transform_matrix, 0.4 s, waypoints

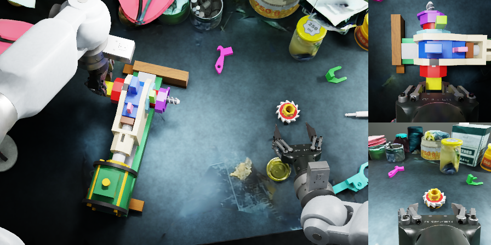R 410 -315 40, 85 -14 -51, -16 -99 0, 73. L 577 103 127, -3 -1 -100, -89 45 2, 33. Camera 91 33 1278, 30 -7 -95, -23 -97 0
right matrix: 0.503 -0.157 0.850 0.410 -0.081 -0.988 -0.135 -0.315 0.861 -0.001 -0.509 0.040; gripper: 0.073
left matrix: -0.451 -0.892 -0.026 0.577 -0.892 0.451 -0.012 0.103 0.023 0.017 -1.000 0.127; gripper: 0.033

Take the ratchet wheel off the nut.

right matrix: 0.495 -0.158 0.855 0.450 -0.080 -0.987 -0.137 -0.323 0.865 0.000 -0.501 0.019; gripper: 0.074
left matrix: -0.451 -0.892 -0.026 0.577 -0.892 0.451 -0.012 0.103 0.022 0.018 -1.000 0.127; gripper: 0.000
